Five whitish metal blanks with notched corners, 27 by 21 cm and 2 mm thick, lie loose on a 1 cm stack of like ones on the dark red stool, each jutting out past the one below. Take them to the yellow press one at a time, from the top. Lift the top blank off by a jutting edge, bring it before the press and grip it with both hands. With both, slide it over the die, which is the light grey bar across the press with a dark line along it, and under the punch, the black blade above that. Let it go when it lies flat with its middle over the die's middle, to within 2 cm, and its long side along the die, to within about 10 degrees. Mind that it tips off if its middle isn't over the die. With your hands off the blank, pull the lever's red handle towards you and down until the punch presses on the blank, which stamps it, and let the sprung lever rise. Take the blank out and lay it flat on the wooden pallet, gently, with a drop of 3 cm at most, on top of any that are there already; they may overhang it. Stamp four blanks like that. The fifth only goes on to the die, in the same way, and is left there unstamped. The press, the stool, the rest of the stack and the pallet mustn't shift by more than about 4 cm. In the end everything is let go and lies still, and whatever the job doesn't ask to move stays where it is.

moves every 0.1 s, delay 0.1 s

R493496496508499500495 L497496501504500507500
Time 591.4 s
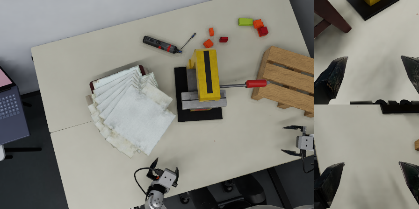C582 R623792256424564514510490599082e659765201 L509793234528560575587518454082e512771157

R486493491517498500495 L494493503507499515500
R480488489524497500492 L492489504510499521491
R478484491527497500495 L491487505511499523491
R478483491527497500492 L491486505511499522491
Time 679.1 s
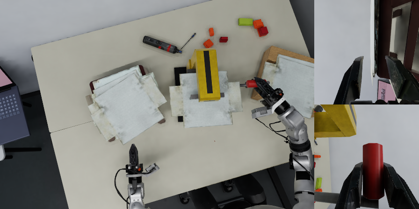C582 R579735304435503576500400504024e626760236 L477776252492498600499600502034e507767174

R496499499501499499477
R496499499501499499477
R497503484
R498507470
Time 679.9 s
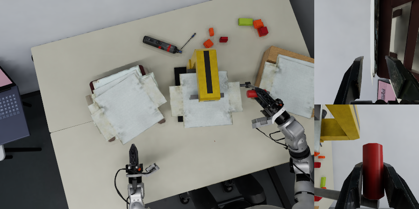C582 R579738293435502576500400503024e629768231 L477776252492498600499600502034e507767174

R497512472
R497515474
R497520471
R498526465
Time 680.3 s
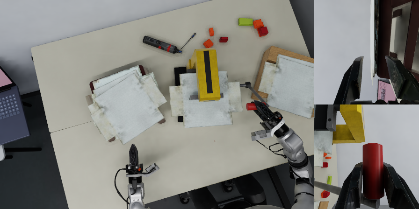C582 R580745282435502576500400503024e632776224 L477776252492498600499600502034e507767174

R497518475
R497521478
R497526476
R497534471
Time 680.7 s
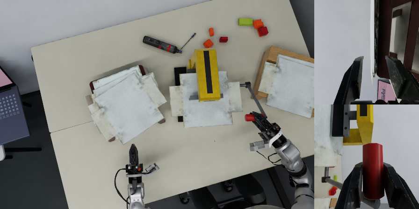C582 R580751275435502576500400503024e634782217 L477776252492498600499600501034e507767174

R496524480
R496526482
R496531482
R496537480
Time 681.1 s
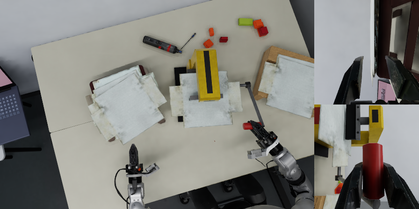C582 R581760269435501576501400502024e636786208 L477776252492498600499600501034e507767174

R496527486
R496524489
R496524490
R496526490
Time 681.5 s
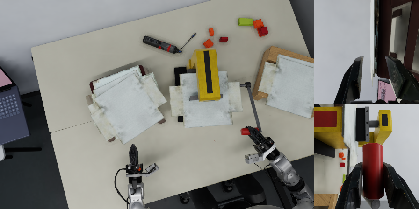C582 R581767266435500576501400501024e638788201 L477776252492498600499600501034e507767174

R496524491
R496519493497499499490
R496518494497499499490
R496517494497499499490
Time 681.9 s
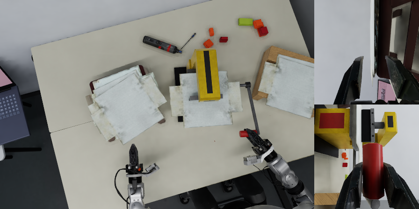C582 R581771264435499576501400499024e639788197 L477776252492498600499600501034e507767174

R497518495496499499490
R496518495496499499490
R496518495496499499490
R497518495496499499490
